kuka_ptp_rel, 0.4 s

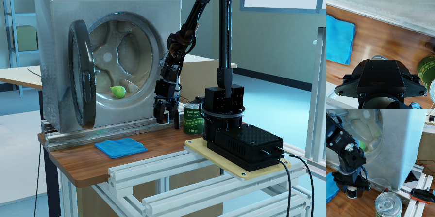R joints 1 6 49 18 34 -32, 222 28 72, 7 18 -98, 30 -94 -15, 35. Camera -687 568 392, 83 -49 -27, -51 -86 0

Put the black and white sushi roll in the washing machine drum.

PTP_REL {A1 3.09, A2 -5.05, A3 -1.72, A4 -0.19, A5 2.77, A6 3.33}
GRIP(0.0)
